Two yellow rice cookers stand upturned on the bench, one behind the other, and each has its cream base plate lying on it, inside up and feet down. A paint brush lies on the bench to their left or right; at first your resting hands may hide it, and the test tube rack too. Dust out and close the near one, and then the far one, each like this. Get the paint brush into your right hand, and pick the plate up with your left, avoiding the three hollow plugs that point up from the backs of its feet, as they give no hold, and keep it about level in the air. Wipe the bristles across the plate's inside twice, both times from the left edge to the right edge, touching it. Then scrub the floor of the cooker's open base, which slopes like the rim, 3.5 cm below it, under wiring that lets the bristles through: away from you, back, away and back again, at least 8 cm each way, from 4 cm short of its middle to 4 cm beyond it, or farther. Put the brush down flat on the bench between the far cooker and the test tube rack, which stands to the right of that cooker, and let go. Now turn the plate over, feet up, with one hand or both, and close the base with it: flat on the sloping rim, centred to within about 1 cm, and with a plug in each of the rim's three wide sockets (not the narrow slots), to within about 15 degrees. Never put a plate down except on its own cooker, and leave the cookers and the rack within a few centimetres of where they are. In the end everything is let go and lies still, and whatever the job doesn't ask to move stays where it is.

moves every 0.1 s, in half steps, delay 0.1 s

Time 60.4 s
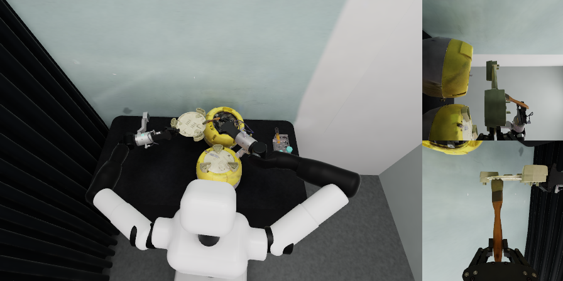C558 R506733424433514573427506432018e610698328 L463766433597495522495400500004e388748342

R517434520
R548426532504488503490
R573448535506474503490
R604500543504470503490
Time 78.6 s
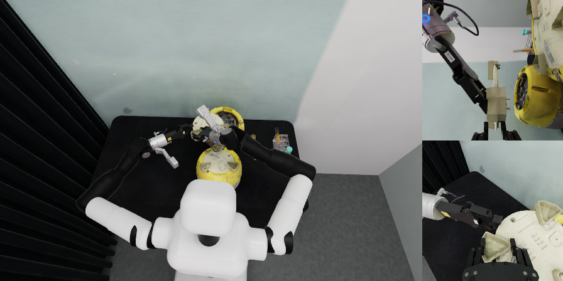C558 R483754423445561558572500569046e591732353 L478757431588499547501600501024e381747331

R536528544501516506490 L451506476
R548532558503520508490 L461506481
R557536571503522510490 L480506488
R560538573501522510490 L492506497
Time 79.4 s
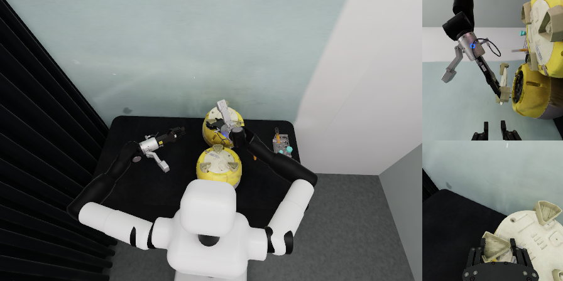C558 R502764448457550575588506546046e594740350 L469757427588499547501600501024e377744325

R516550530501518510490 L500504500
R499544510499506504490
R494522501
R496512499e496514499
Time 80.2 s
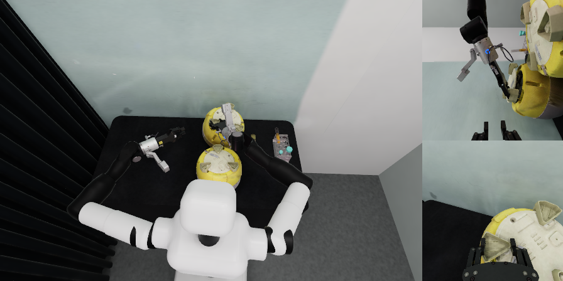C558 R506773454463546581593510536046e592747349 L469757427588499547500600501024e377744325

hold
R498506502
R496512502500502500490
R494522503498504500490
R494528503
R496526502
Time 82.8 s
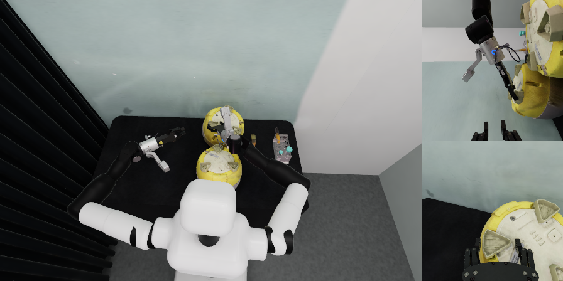C558 R505778452465548581594511534064e592749349 L469757427588499547500600501024e377744325

R525430457
R524434455
R521448461
R516458468
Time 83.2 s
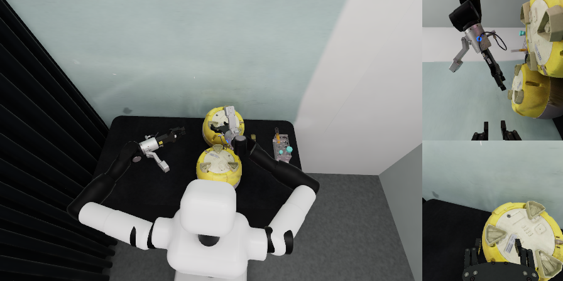C558 R510767443465547581594511534064e599746345 L469757427588499547500600501024e377744325

R510478483
R503488496
R502494502
R502494502
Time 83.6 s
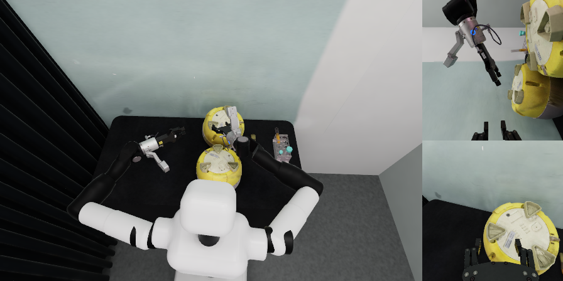C558 R511763440465547581593511534064e601745344 L469757427588499547500600501024e377744325

R504494501
R504496501
R502496502
R502496502
R502496502
R502496502
R502496502
R502496502
R502496500
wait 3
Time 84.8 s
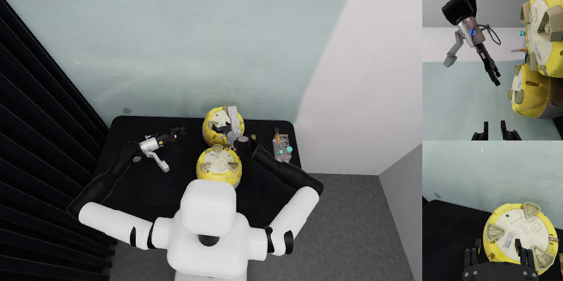C558 R511763441465547581594511534064e601745344 L469757427588499547500600501024e377744325

hold
hold
hold
hold
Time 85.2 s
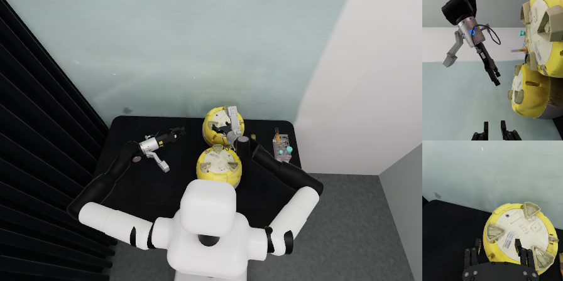C558 R511763440465547581594511534064e601745344 L469757427588499547500600501024e377744325

hold
hold
hold
hold
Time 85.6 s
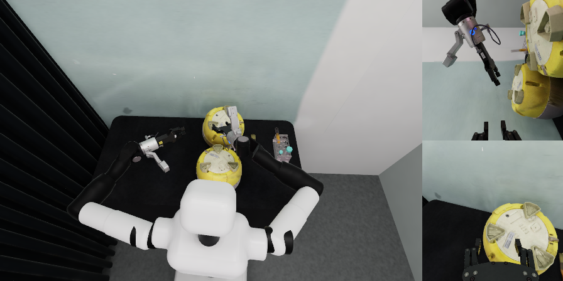C558 R511763440465547581594511534064e601745344 L469757427588499547500600501024e377744325

hold
hold
hold
hold
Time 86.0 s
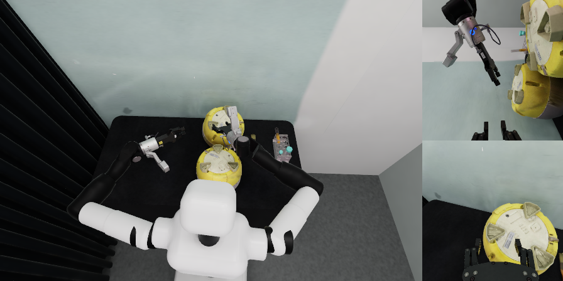C558 R511763440465547581594511534064e601745344 L469757427588499547500600501024e377744325

done
